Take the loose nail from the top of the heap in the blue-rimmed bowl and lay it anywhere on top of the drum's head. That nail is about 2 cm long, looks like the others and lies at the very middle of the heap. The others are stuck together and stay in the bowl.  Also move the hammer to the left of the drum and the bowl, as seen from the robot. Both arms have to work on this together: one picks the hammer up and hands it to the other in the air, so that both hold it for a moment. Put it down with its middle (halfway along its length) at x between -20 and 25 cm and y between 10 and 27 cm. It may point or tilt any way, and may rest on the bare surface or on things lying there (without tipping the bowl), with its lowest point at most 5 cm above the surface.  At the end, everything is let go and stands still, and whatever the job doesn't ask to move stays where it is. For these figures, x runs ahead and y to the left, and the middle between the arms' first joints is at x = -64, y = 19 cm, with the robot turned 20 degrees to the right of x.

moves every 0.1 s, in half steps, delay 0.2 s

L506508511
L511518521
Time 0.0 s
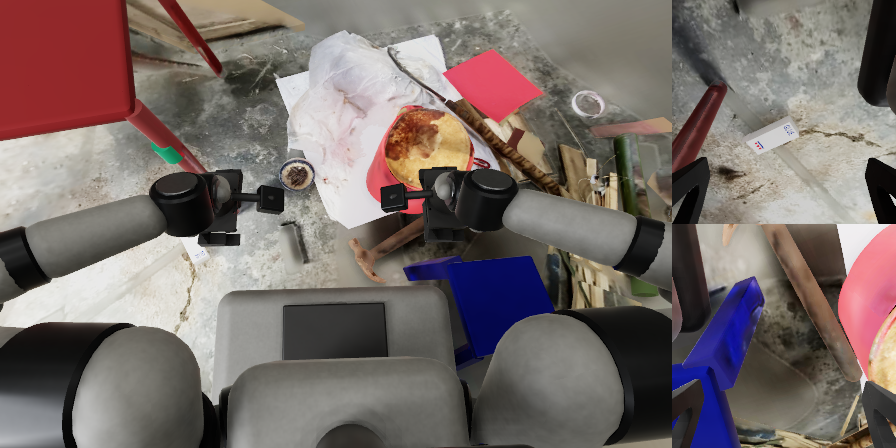C571 R549670314501600502497498600089e603582261 L453669310497600501504501400089e403582255

L524536546500502503487
L531552561500502506487
L546564577500502506480
L552568582499502504488e558564588
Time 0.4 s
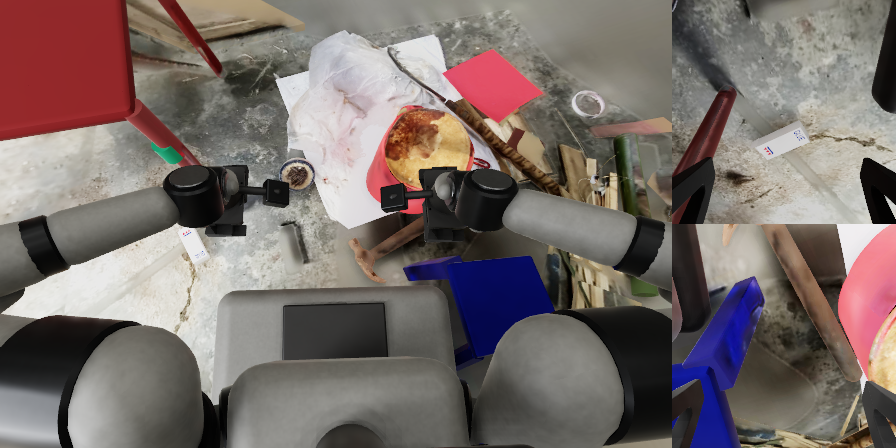C571 R549670314501600502497498600089e603582261 L456675319495600502503502400075e407588262

L554570589502502504481e568562583
L557568589502504504488
L564570587502506504480
L564570585499506504487
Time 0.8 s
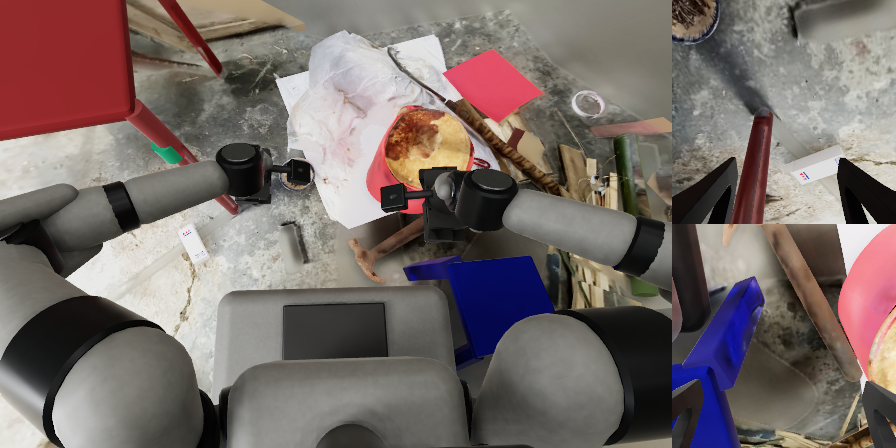C571 R549670314501600502497498600089e603582261 L463689337490599503503503400049e419601278

L559566581500506503482
L556566578500504503489
L547566558499504501490
L540564542
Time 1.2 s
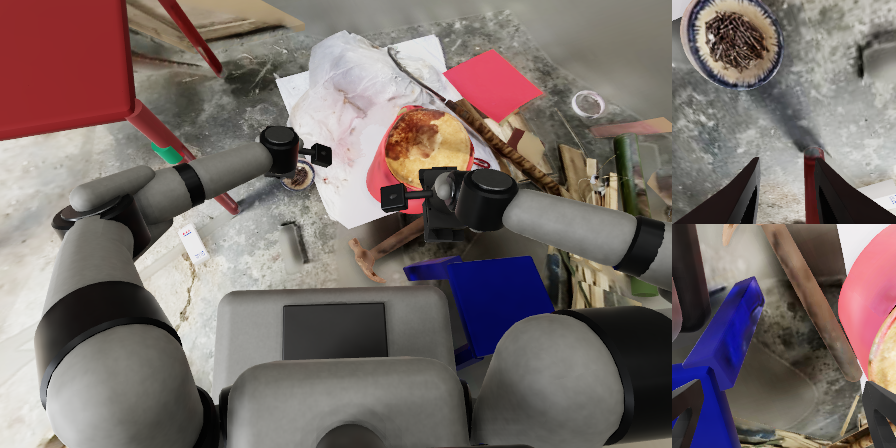C571 R549670314501600502497498600089e603582261 L472702355486599504501504400024e435612288

L528562528
L517562523
L515548513
L516534506
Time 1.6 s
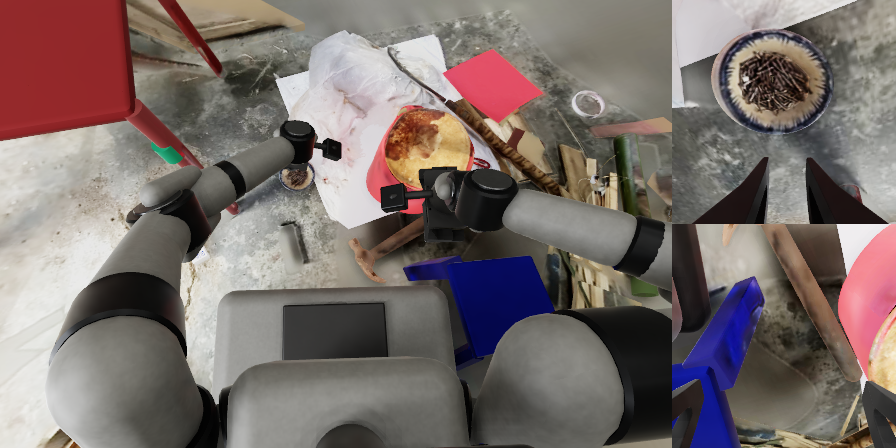C571 R549670314501600502497498600089e603582261 L476714363486599503500503400021e449619292

L514516505
L509506502
L504502501
hold
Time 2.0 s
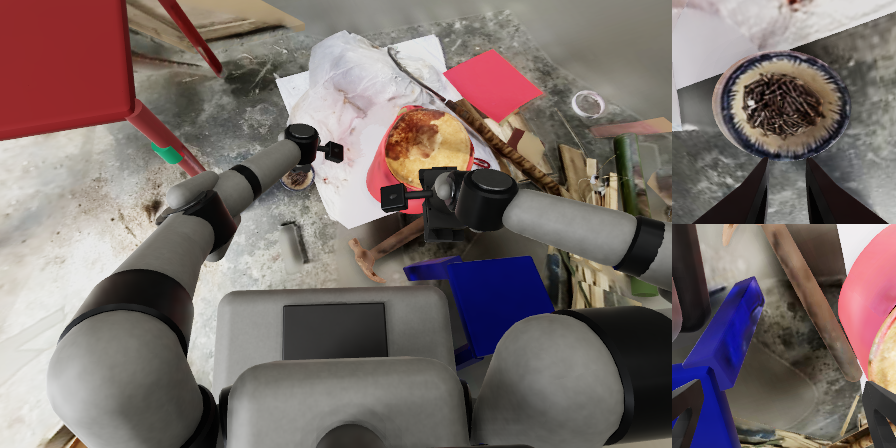C571 R549670314501600502497498600089e603582261 L478718363487599503500503400021e455621292

hold
L501516501
L502532504
L504548501
L511556499
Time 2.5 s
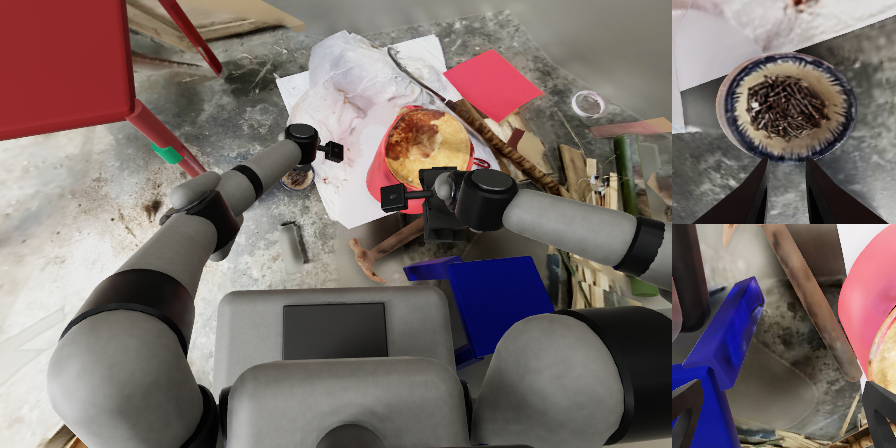C571 R549670314501600502497498600089e603582261 L477720364486599503500503400021e457622293

L520544496
L525532490
L521524492
L511514499
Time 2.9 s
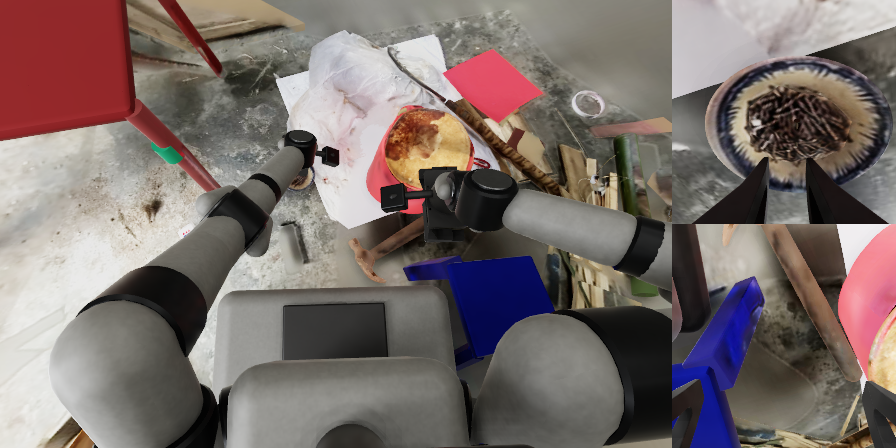C571 R549670314501600502497498600089e603582261 L476729365485599503501503400021e466626293

L510512498
L511514497
L511512497
L511512491
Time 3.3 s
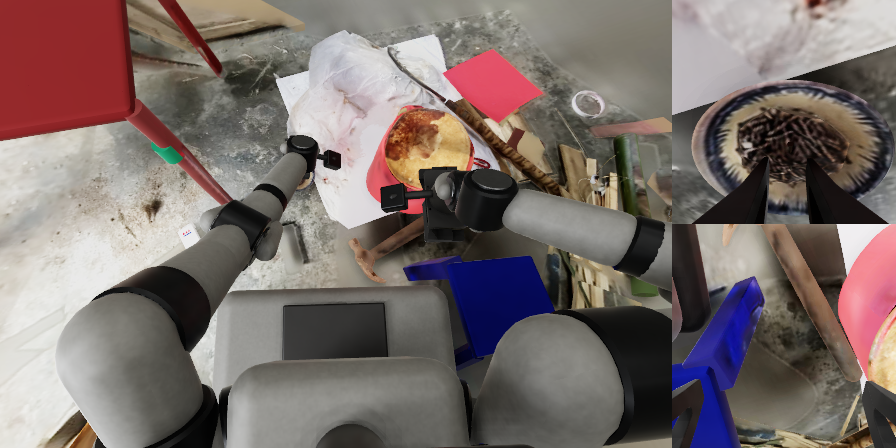C571 R549670314501600502497498600089e603582261 L476731366485599503501504400021e467631291

L509510490499500499495
L509510490499500499495
L510510492499500499495
L510510492500500497495
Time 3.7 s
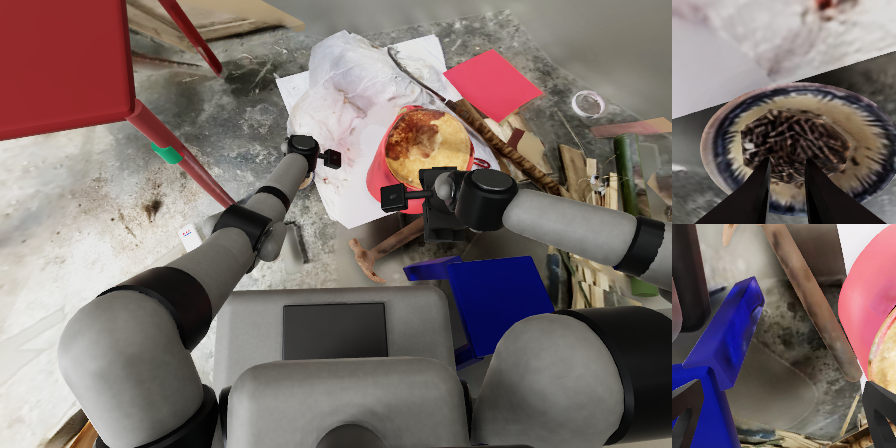C571 R549670314501600502497498600089e603582261 L476731366485599504500504400017e468632291

L509512490500502497495
L508510491500500497495
L504510493499498499495
L504510493499500499495
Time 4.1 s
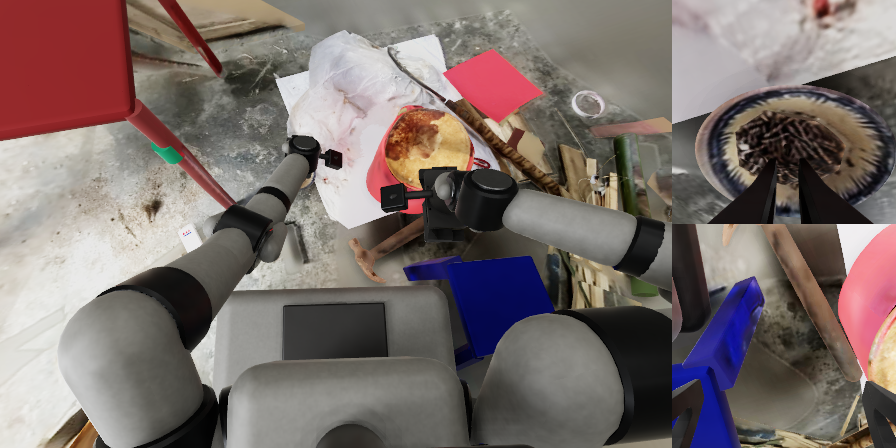C571 R549670314501600502497498600089e603582261 L477731366485599504500504400011e468632290

L505510491499502499495
L508510491
L505508491
L505508491
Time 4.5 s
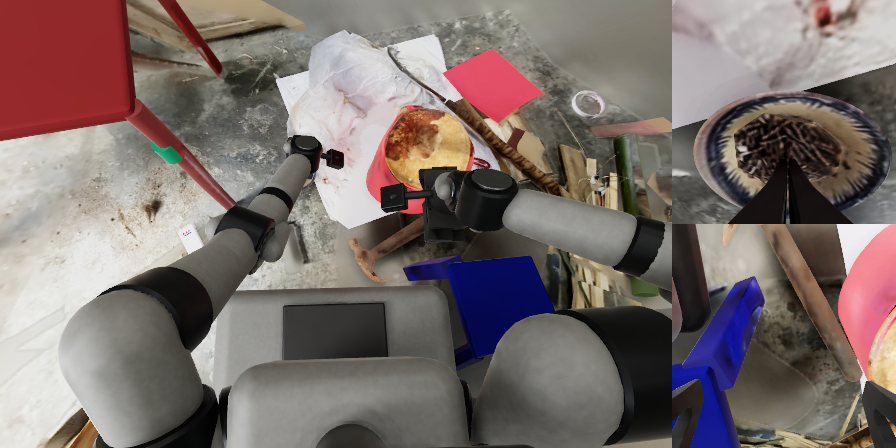C571 R549670314501600502497498600089e603582261 L478731367485599505500505400001e469632290

L505508491
L504508490
L502508491
L502508491
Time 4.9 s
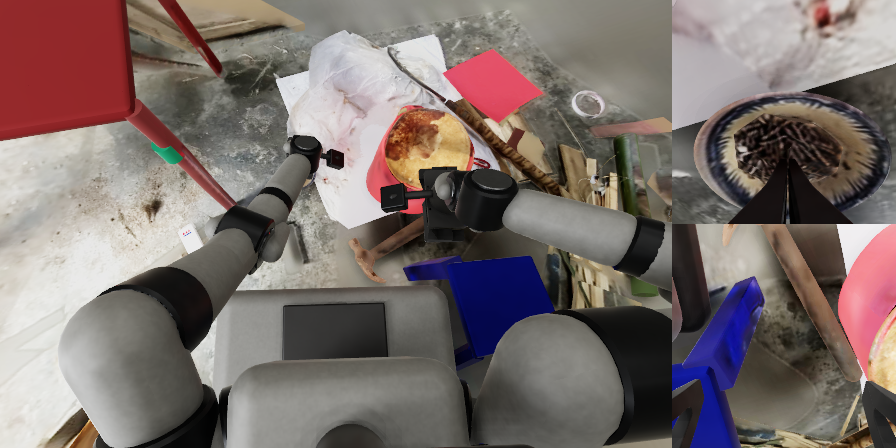C571 R549670314501600502497498600089e603582261 L478731367485599505499505400001e468632290

L502494491
L502482491
L490462496
L479444508503496503500
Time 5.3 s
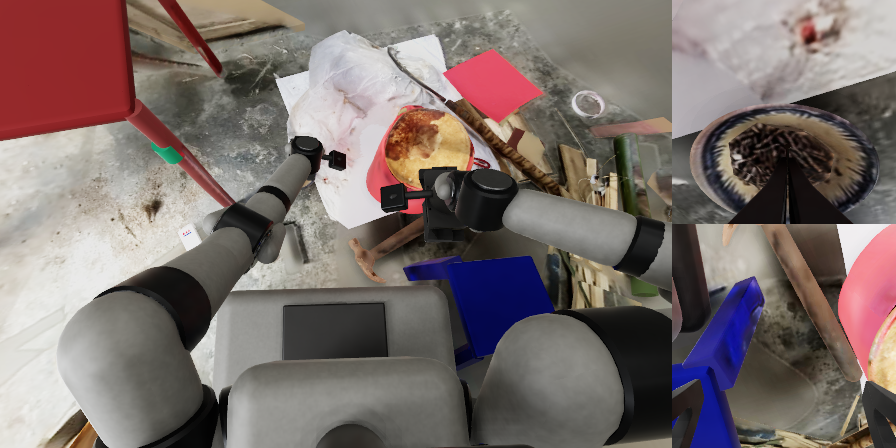C571 R549670314501600502497498600089e603582261 L482731364488599502497502400001e466630291

L475446515504496504500
L485458514
L492482503
L493494499
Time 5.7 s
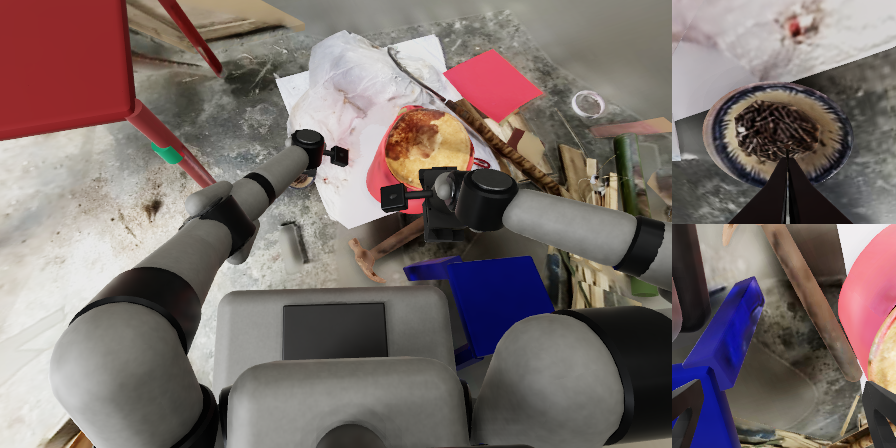C571 R549670314501600502497498600089e603582261 L480722365487599504499504400001e460625292

L493500499
L493500499
hold
hold
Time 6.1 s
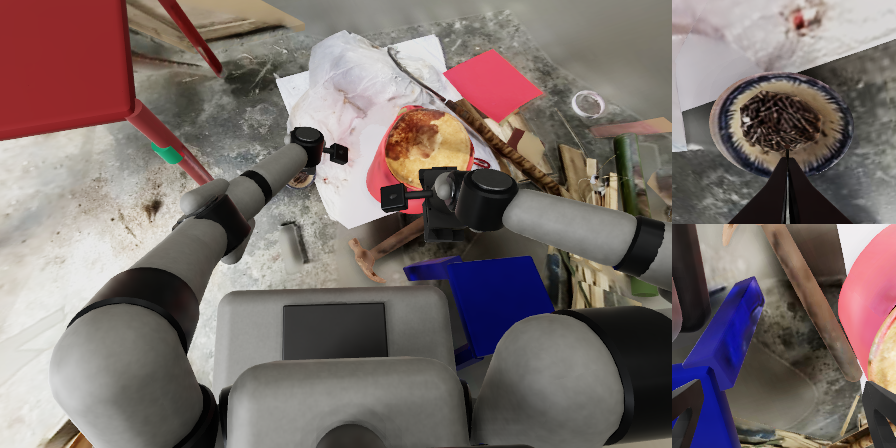C571 R549670314501600502497498600089e604581260 L480721365487599504499503400001e459625292

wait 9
R511498499499500507500 L506486500501498499500
R524498497498498514500 L514472499
R547496496500500521491 L531444501504498493500
R556498489497500527491 L541422502507496490500
R568498491497502527489 L544406502508496491500
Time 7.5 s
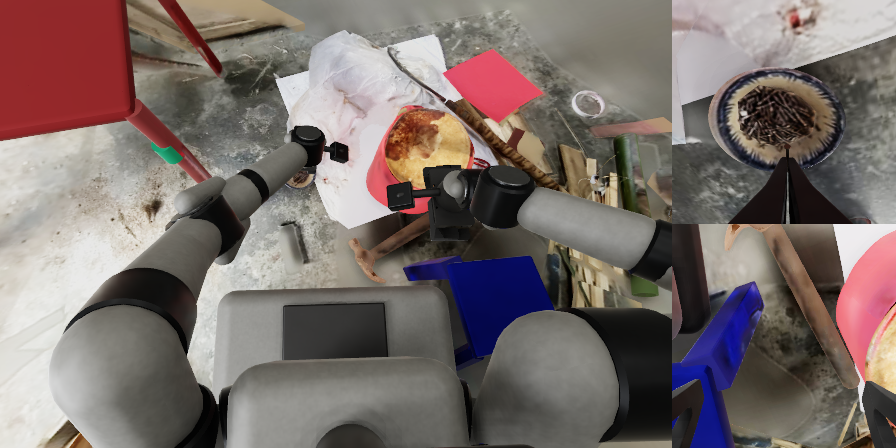C571 R550669314493600501495498600087e605579256 L481718364488599503501503400001e456623292

R569498492497502527494 L543402501508496491500
R561496493497502527491 L550400499507496490500
R559496494498502526495 L552400499507494490500
R544496496498502520495 L561406498508494488500
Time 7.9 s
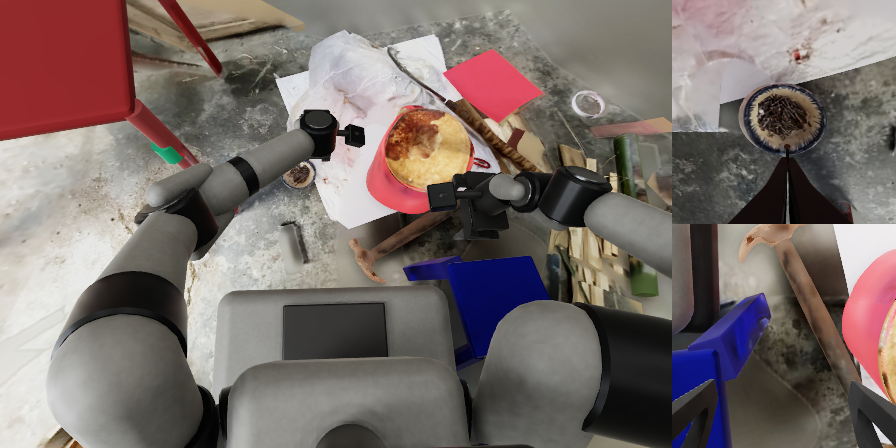C571 R562668312470595498493500600071e606570245 L492697363496600508506508401001e449617292

R534498495499502513500 L572412495508496488500
R514498496499500507500 L589432491508496488500
R507500498 L604446492508494488500
L630468488506498487500
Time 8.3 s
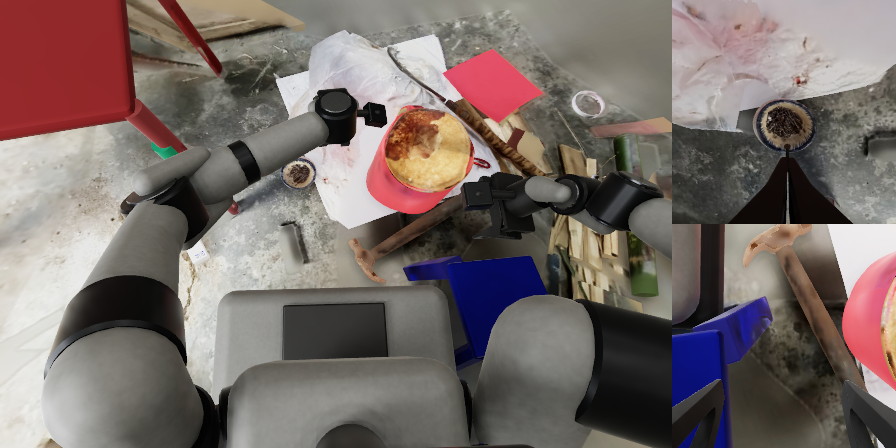C571 R568667312460592499493499600066e606568242 L503680363501599512513512402001e451613294

L632484488508500488500
L624500488507498490500
L620510487505496488500
L614508487504496490500
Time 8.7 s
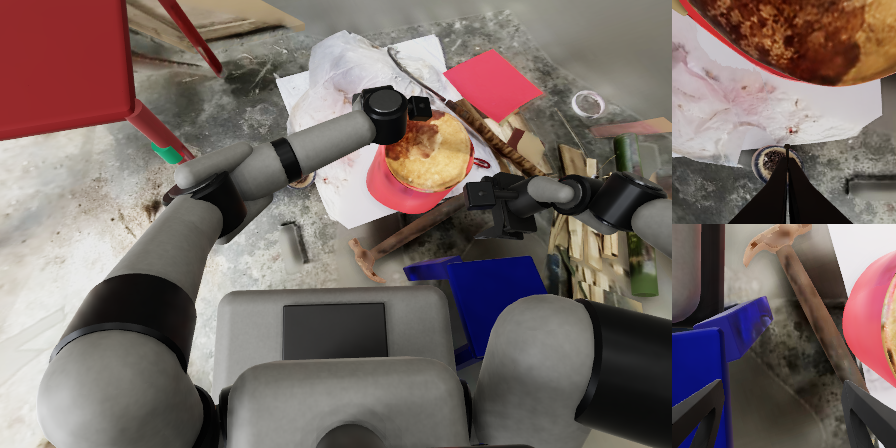C571 R568667312460592498493499600066e606568242 L527676360508598517516515402001e464614296

L607504486505496491500
L580514492504498493500
L558528493
L534532495
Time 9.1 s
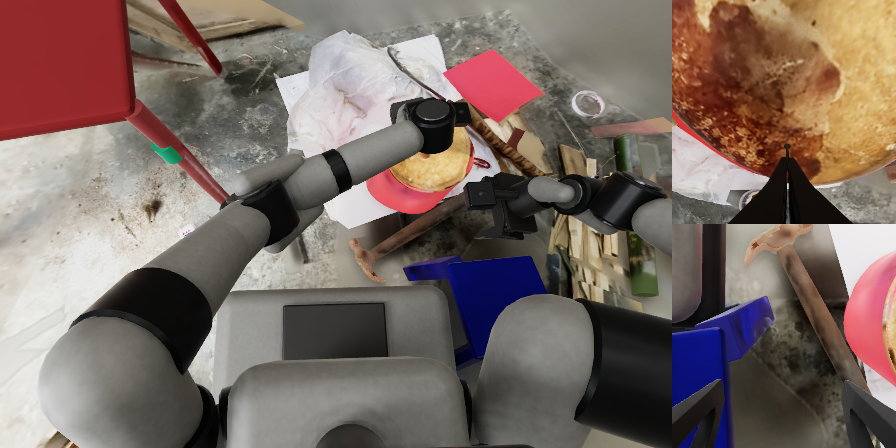C571 R568667312460591498493499600066e606568242 L546678358513597520521517404001e479617294

L520532496
L513522501
L514514499
L513506501
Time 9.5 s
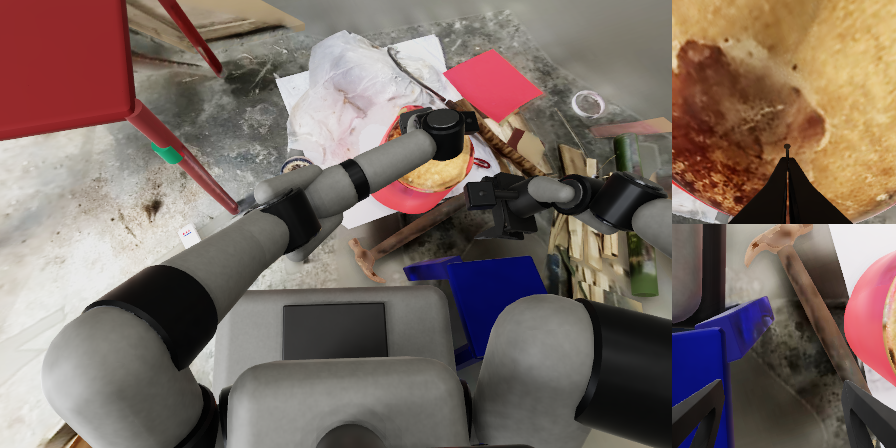C571 R568667311460591498493499600066e606568242 L548684358513597519521516404001e484618293

L509502502
L509498502
L509498502
L509498502
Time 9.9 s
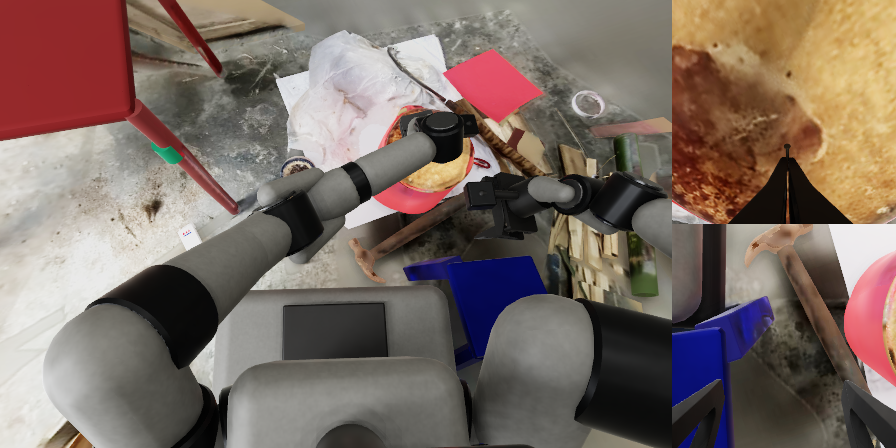C571 R568667311460591498493499600066e606568242 L548686358513597519521516404001e485619292

L509498502
L509498502
L509498502
L506498500
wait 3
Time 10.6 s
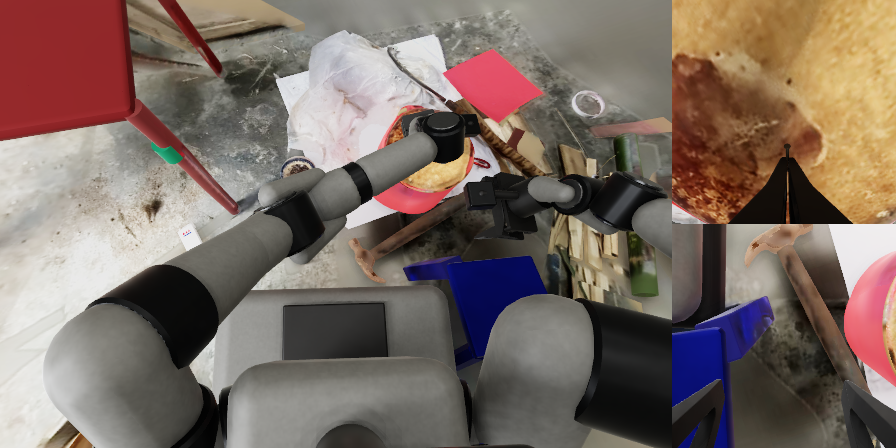C571 R568667311460591498493499600066e606568242 L549686358514597520520517404001e485619292

L500500500500500500518
L500500500500500500518
L500498500500500500513
hold
L497484497
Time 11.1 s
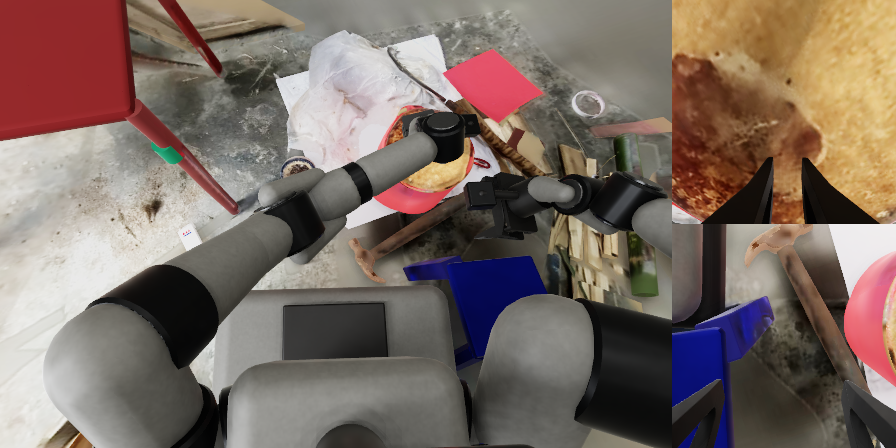C571 R568667311460591498493499600066e606568242 L549686358514597519520516404017e485619292

L495470493
L486456468501496496500
L469458448500492494500
L449484419498488490510
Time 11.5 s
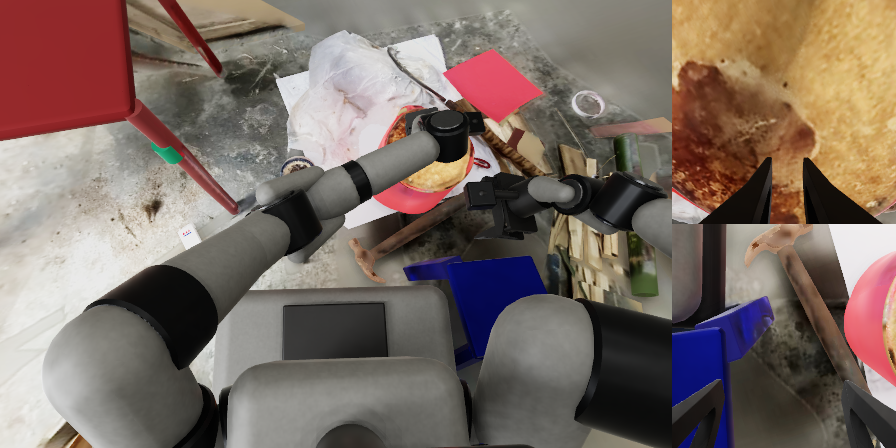C571 R568667311460591498493499600066e606568242 L550679356516596521521518404017e481621292

L437502403495484488510
L435526387493482483513
L436538386493480483508
L435550393498478482514e406582431
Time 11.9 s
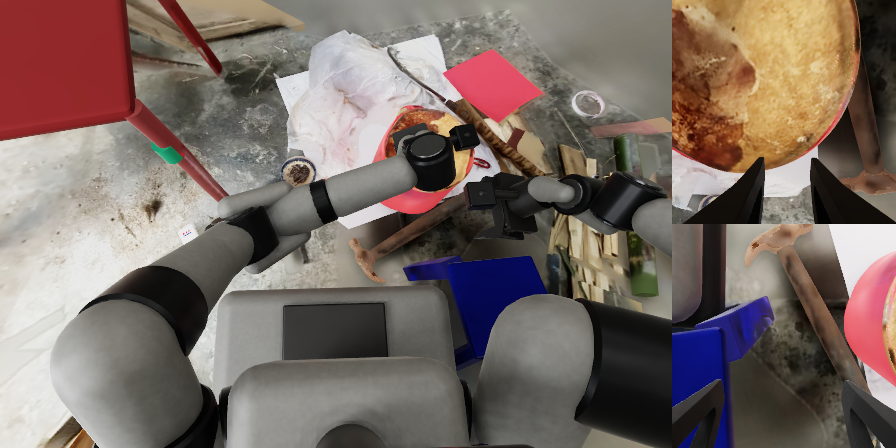C571 R568667311460591498493499600066e606568242 L543677338524595521529514405029e465631288

L435570384498476479510e410608394
L444612395491480481515
L459630426489484485510
L474612455495486488513
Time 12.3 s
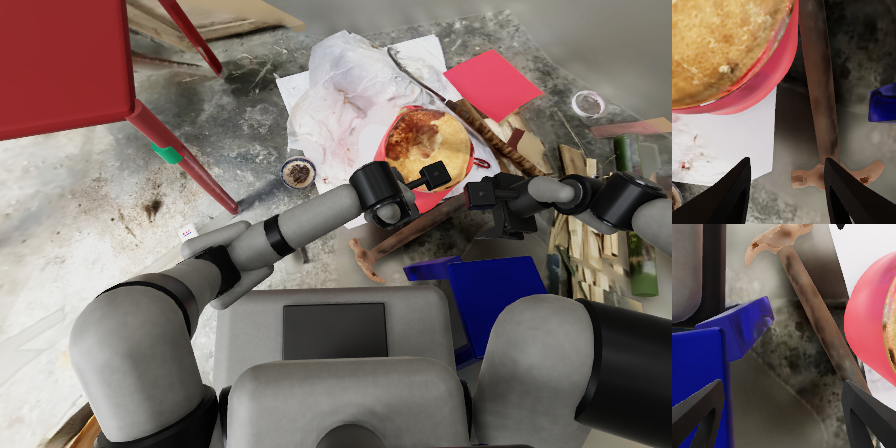C571 R568667311460591498493499600066e606568242 L533689320534591524544507411046e451644275

L478604461497488489509
L481590464497490492509e482532433
L478580467497492494506e488530438
L492554474495494493505
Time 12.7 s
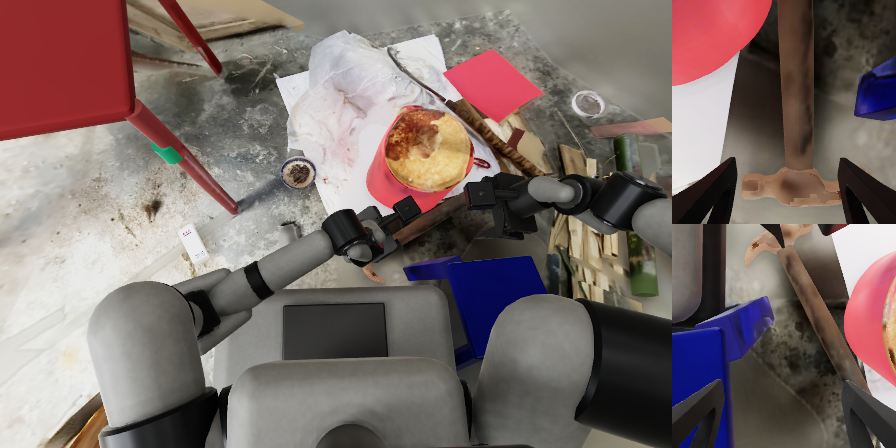C571 R568667311460591498493499600066e606568242 L529709313539588527552503415060e444652261

L493536483
L493516496
L494506500
L496504499
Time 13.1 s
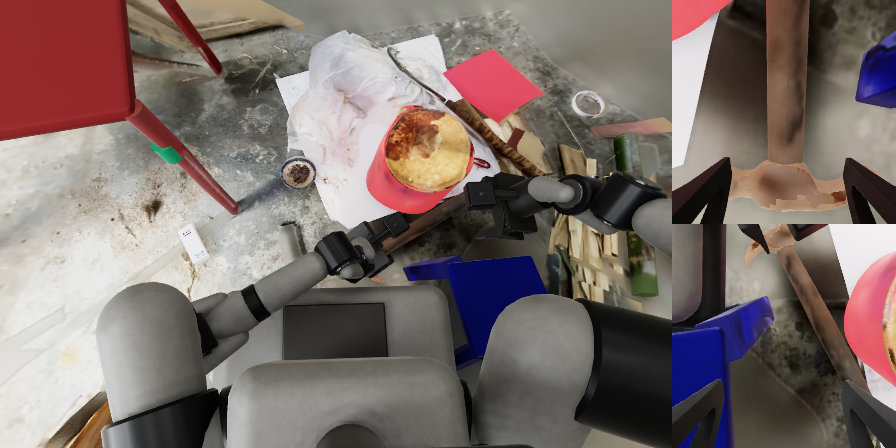C571 R568667311460591498493499600066e606568242 L529716310541587527555500416064e443655254

L497504497
L497504497
L497504497
L496504499
L496504499
L496504499
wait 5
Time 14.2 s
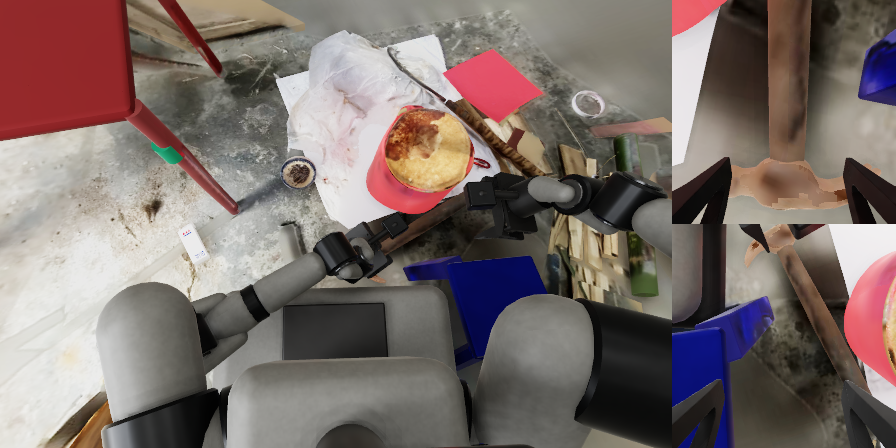C571 R568667311460591498493499600066e606568242 L528716310541587527555500416064e443655254

L506510503
L510520507
L522538512
L538540518
L535538515e543512501
L530530514e537512498
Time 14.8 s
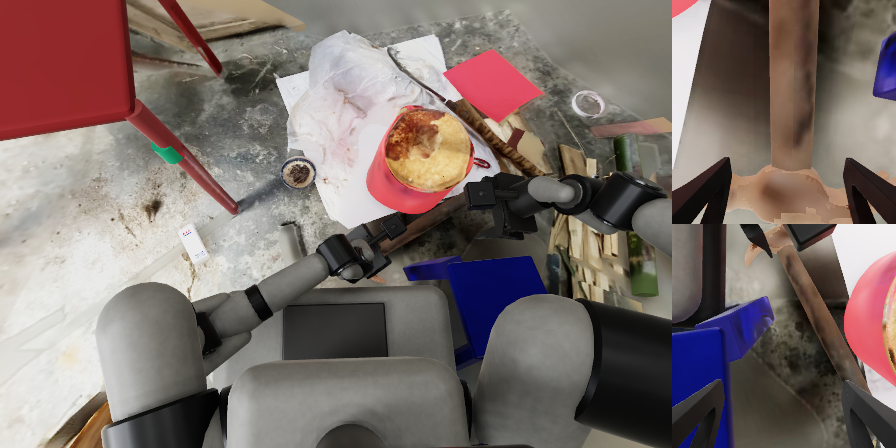C571 R568667311460591498493499600066e606568242 L530725311539588526555500416064e446656255

L526522510
L522516506
L516510509
L515510508
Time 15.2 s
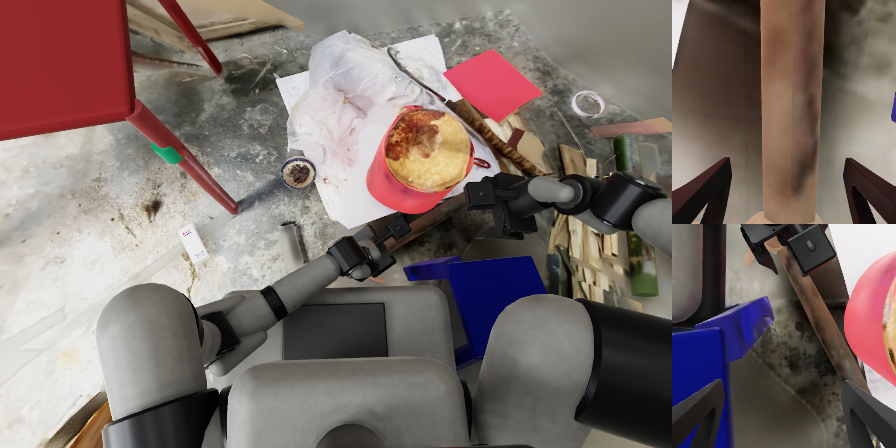C571 R568667311460591498493499600066e606568242 L533731313540588526555500416064e452658255

L512504505501500499460
L510498504500500497460
L509494502500500497460
L507494504501500499470
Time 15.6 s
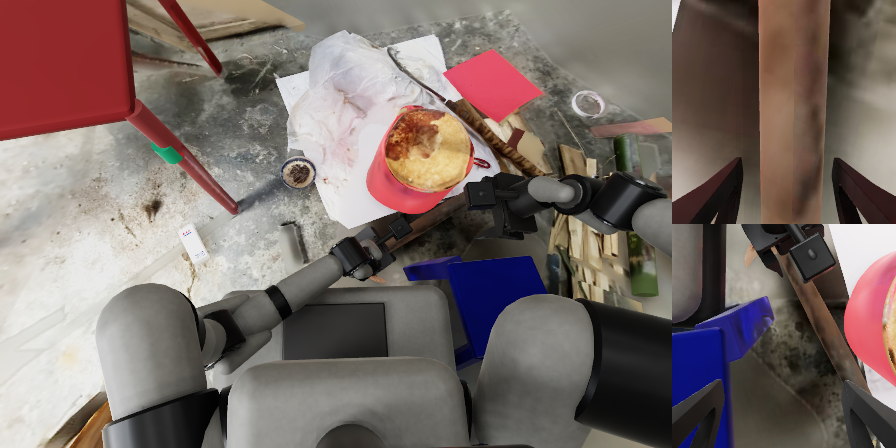C571 R568667311460591498493499600066e606568242 L534733314540588526555500416031e454658256

L507494504501498499471
L507494504501498499471
L507494504501500499471
L507494504
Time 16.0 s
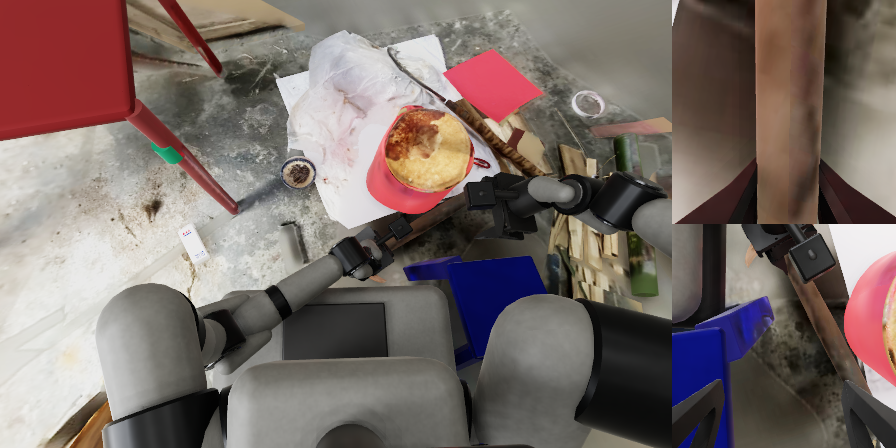C571 R568667311460591498493499600066e606568242 L534733314540588526555500416030e453658256

L506494503
L507494504
L507494504
L507494504
L507494504
L507494504
L507494504
L504494504
L504496504
L504496501
L504496501
L503496503
L503496503
L503496503
L503496503
L503496503
L503496503
L503496503
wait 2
L500492500
L499484499500504500490
L494478500500506500490
L493472502500508500490
R494504500 L492472506500508500490
R486508501 L493472505501508499490
R472514501500500503500 L482466505501510499490
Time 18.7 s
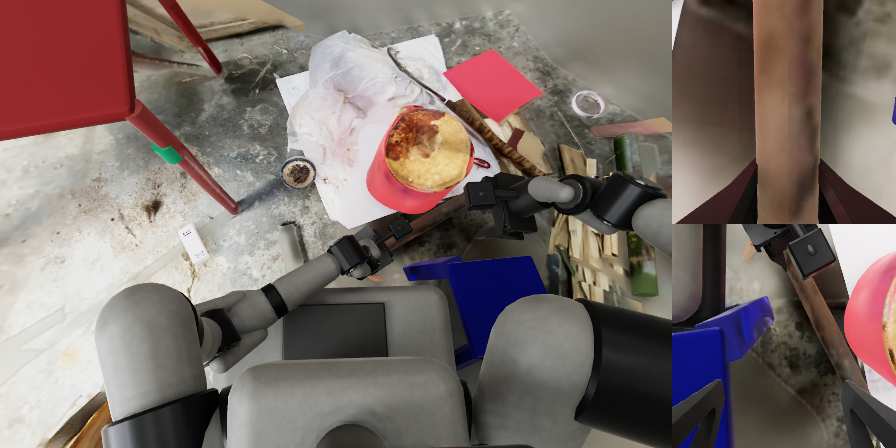C571 R568667311460591498493499600066e606568242 L533731313540588525552500414030e451657257

R459520504 L470462503500514500490
R441526506502498507500 L456460504500516500490
R428532505500498508500 L448458507501518501490
R421536504499498510500 L445460504503520500490
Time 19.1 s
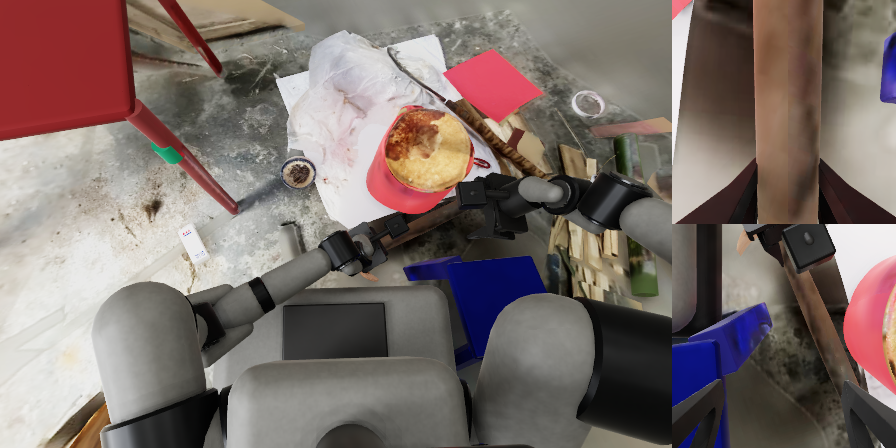C571 R563670313458591498494499600066e607572245 L528724313543588520544499410030e443652259

R415538504499498510500 L446460506501520499490
R415538504500498508500 L444462506501518499490
R414538503500498508500 L441462506503518500490
R412538504502498510500 L432466506503516500490
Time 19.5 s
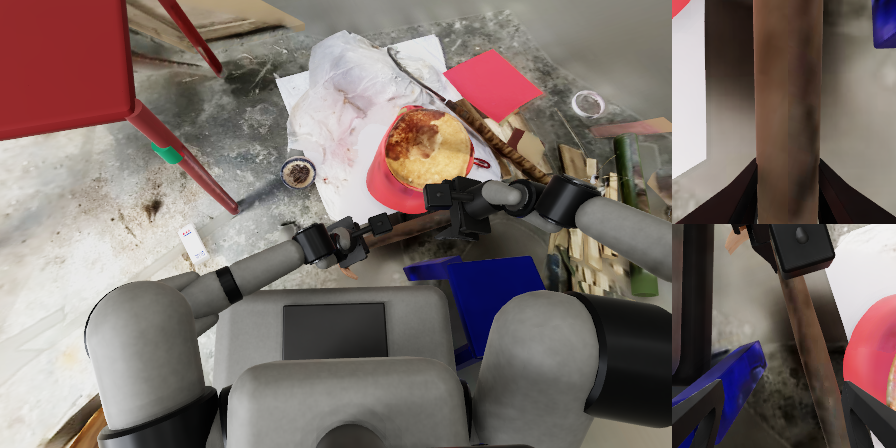C571 R548678314453588497495500600066e607581252 L517718312545588514531499405030e431644262

R415538504502498510500 L425468505501514499490
R424536504500498508500 L419472503500514500490
R432536506499500507500 L418474504500514500490
R442530507500500506500 L420472506501514501490
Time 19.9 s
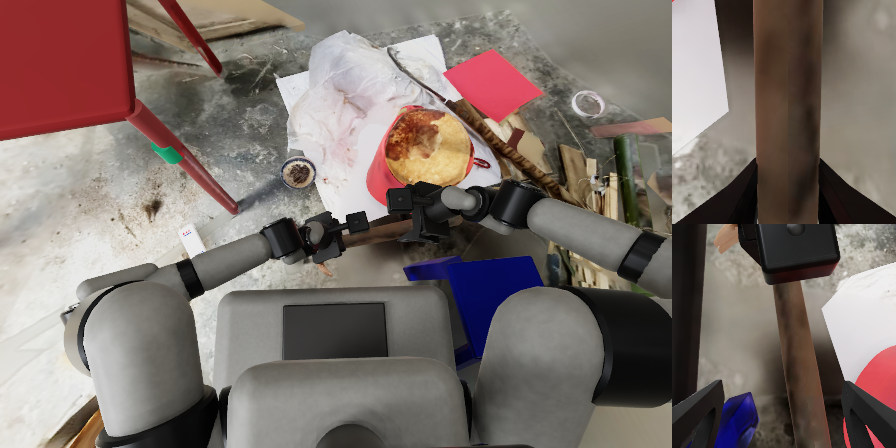C571 R534684314448585497493500600066e606591259 L506714312547588510522500402030e420635262

R446526506502500507500 L420472506503514500490
R459520506 L428474508503512500490
R466518505 L434476508501510501490
R475510507501500501500 L454478507503508500490
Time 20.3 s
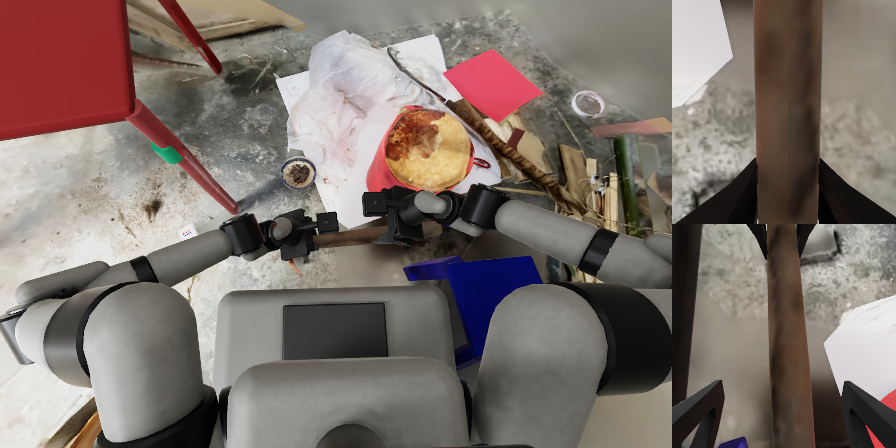C571 R523690315444583495493501600066e603600264 L490711312548588505512499401030e411624260

R482508505 L469480507503506500490
R493506505 L488484508
R497502506 L498486509
R500500506 L502486510
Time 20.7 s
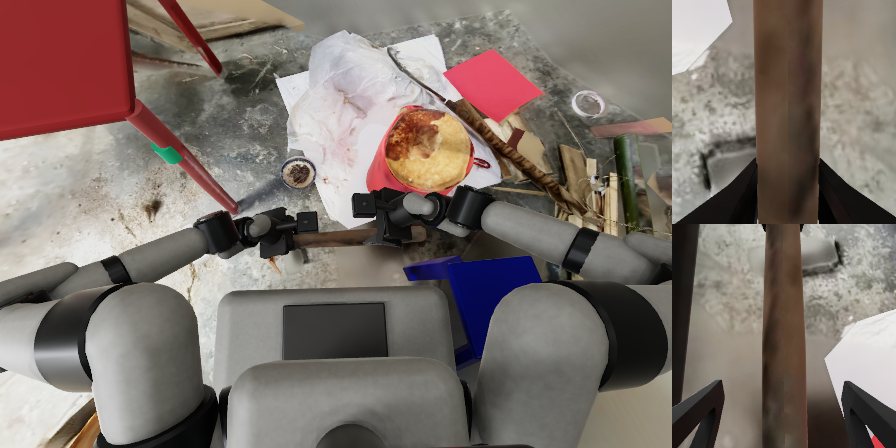C571 R518692315443582495493501600066e602604266 L481710311547588502508498400030e407617258

R500500506 L502486510
R499500504 L503486508
R499500504 L502488507
R502500504 L500492503
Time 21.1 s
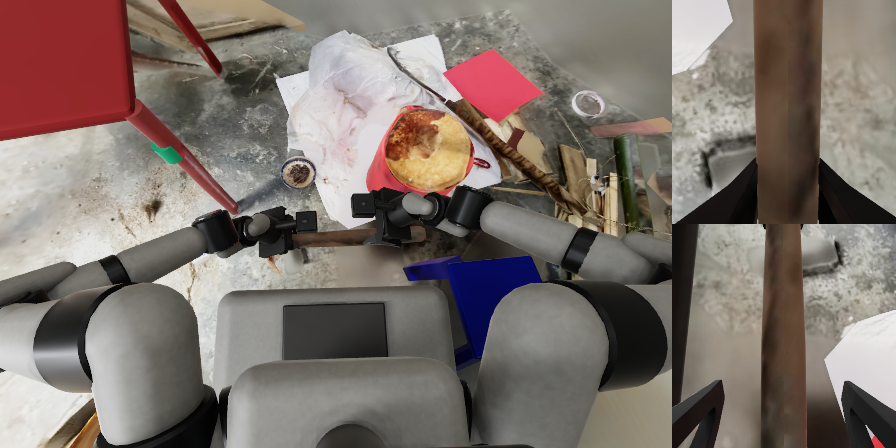C571 R518692315443582495493501600066e602604266 L482709312548588503508499400030e407617258

L499492504
L499492504
L502492504
L502492504
L499492504
L499492504
L499492504
L500492506
L500492506
R494510500 L502492504
R489520498 L499492504
R476538494 L499494504
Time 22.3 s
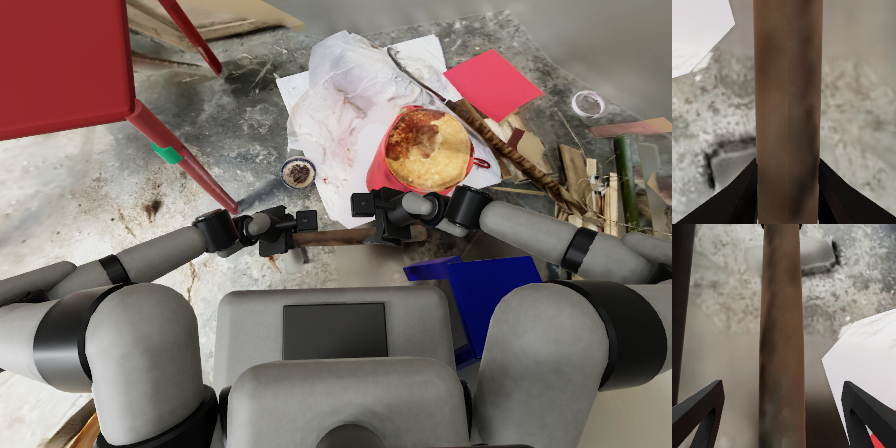C571 R518693316443582496493500600066e601606266 L482709312548588503508499400030e407617258

R467550492 L499492504
R466552490 L499492504
R466548490 L499492504
R471538493 L502492504
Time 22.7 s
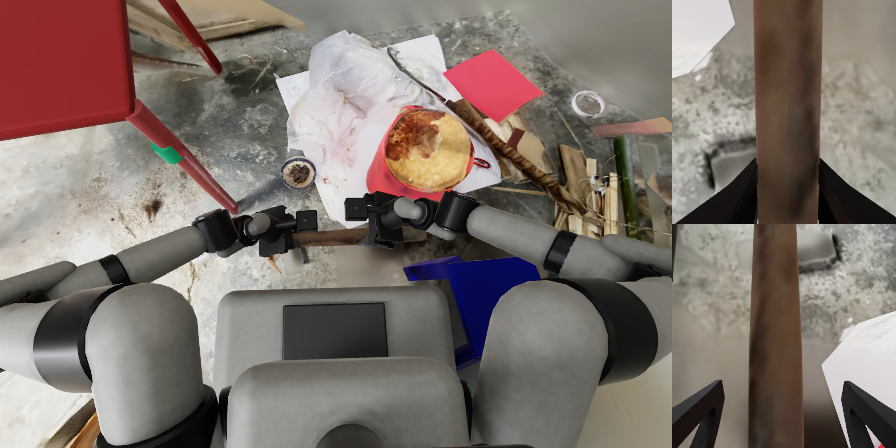C571 R514701316443582497494499600066e598612268 L482709312548588503508499400030e407617258

R474530493 L502492504
R480520495 L499494504
R483516495 L497496503
R490508496499500501460 L499496504
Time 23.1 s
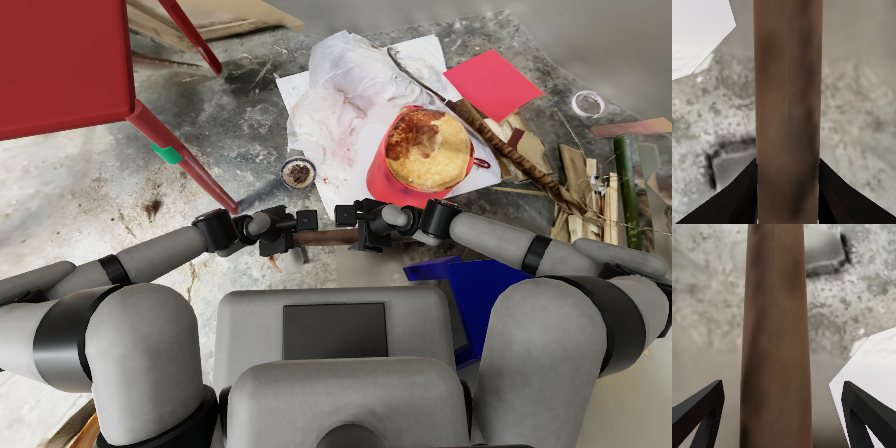C571 R511707315443582497493500600066e596618269 L482708312548588503507499400030e407617258

R496502496500500500460 L500496503
R496500496500500500460 L499496501
R497498497500500500470
R499500499500500500471
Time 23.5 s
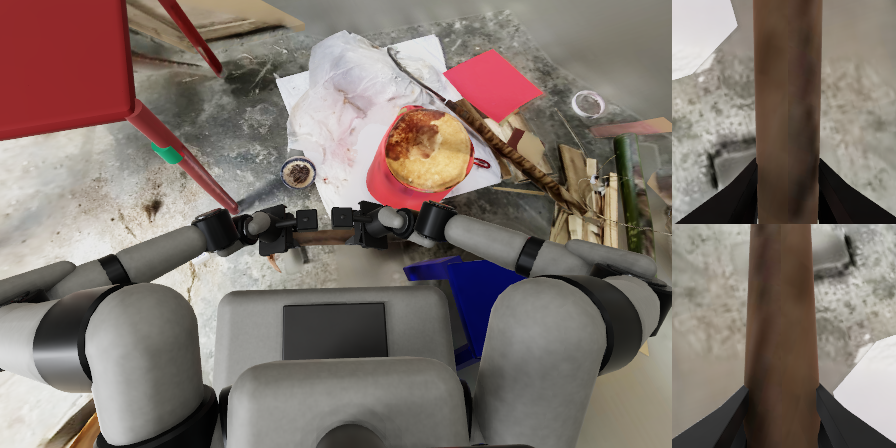C571 R509709315443582497494500600030e595619269 L482708312548588503507500400030e407617258

R499500499500500500471
R497500497500500500471
R497500497
hold
hold
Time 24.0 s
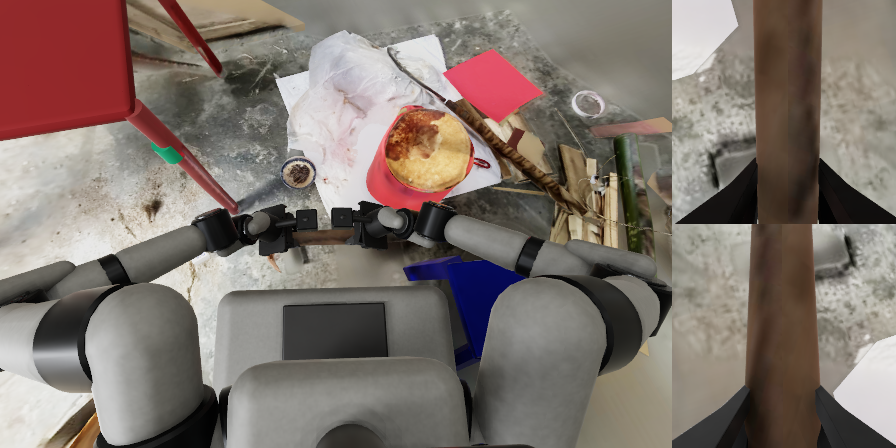C571 R509709315443582496494500600030e595619269 L482708312548588503507500400030e406616258

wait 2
L499500501500500500536
L499498501500500500536
L497500500500500500532
R491492498 L488512495497498503512
R488486505 L484502491
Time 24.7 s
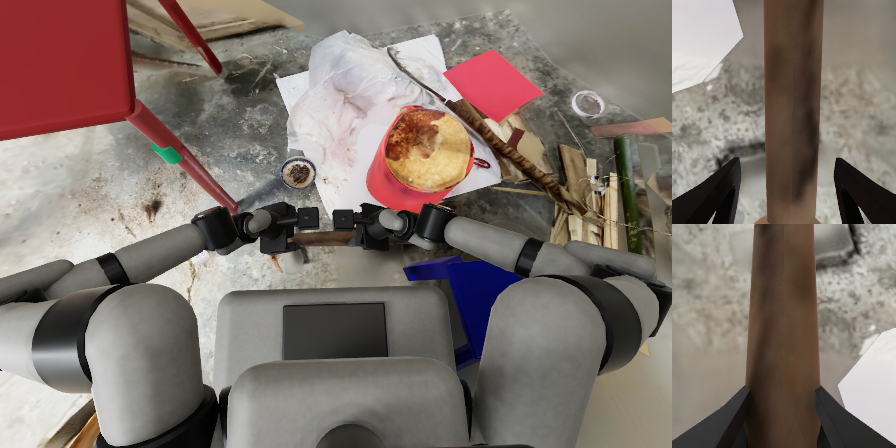C571 R511712313445584496494501600030e595620269 L483706314549587505506502400063e406616258

R488486505 L480492490
R490486505 L466470490494498503500
R489486506 L454456491496496504500
R486490512500506503490 L441436485498498511500
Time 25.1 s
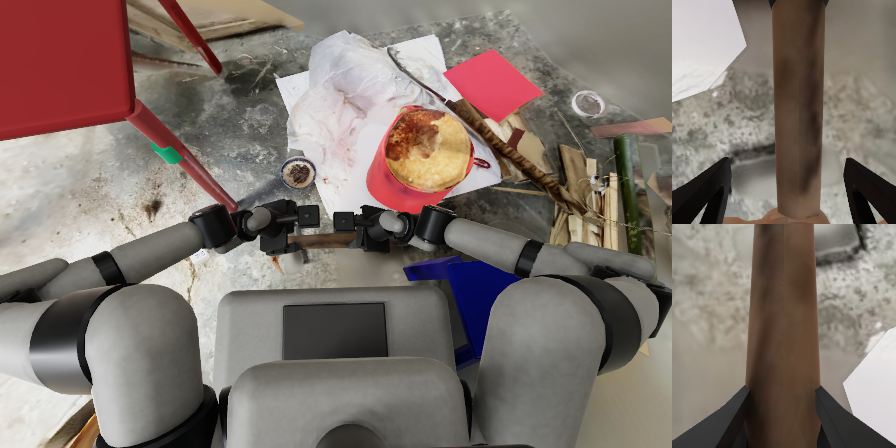C571 R511711313445584496494501600030e595620269 L483702313550586504505502400064e405613257

R484494518500514503490 L435426476497500519500
R471496535500528503490 L429426463496500529500
R460498542500536503490 L424432456496500531500
R449498548502544504490 L431438457497502530500
